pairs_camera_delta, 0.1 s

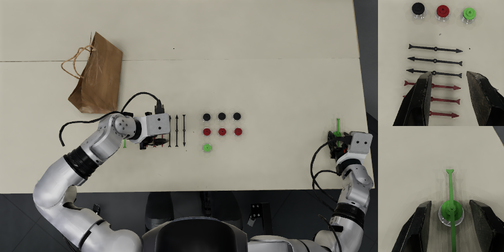R 432 25 851, 7 -70 71, 100 9 -1, 37. L -65 20 785, 59 10 80, 11 97 -20, 33. Camera 860, 0 -18 -98

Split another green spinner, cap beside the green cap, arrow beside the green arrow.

R: position x=-1 y=+2 z=+5 rotation rx=-0.6 ry=+0.1 rz=+0.2 grip=+1 | L: position x=+0 y=+0 z=+0 grip=+1
